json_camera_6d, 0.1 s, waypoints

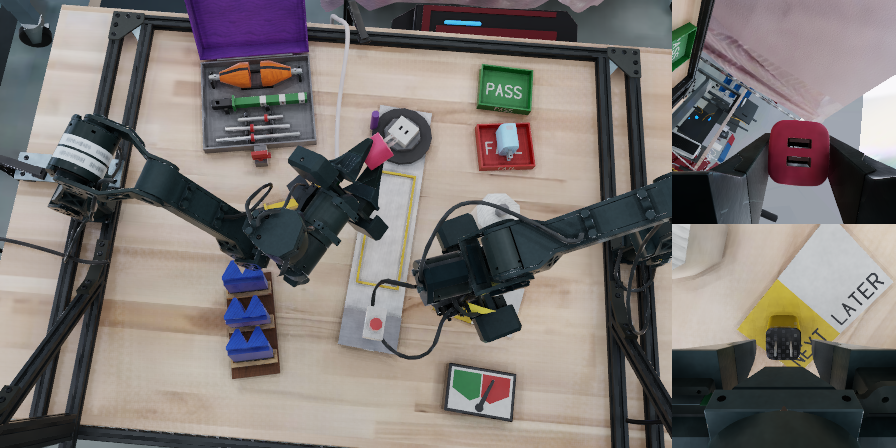R 210 97 918, 0 26 97, 35 91 -24, 47. L 51 -98 798, 58 -80 14, -51 -49 -71, 32. Camera 964, 0 -26 -97
{"right": {"position": [0.210, 0.097, 0.918], "rotation": [0.938, -0.334, 0.090, 0.346, 0.906, -0.244], "gripper": 0.047}, "left": {"position": [0.051, -0.098, 0.798], "rotation": [-0.638, -0.340, 0.691, -0.508, -0.489, -0.709], "gripper": 0.032}}

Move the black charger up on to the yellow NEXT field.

{"right": {"position": [0.211, 0.090, 0.892], "rotation": [0.939, -0.333, 0.087, 0.344, 0.907, -0.244], "gripper": 0.042}, "left": {"position": [0.050, -0.097, 0.798], "rotation": [-0.641, -0.340, 0.688, -0.504, -0.490, -0.712], "gripper": 0.022}}
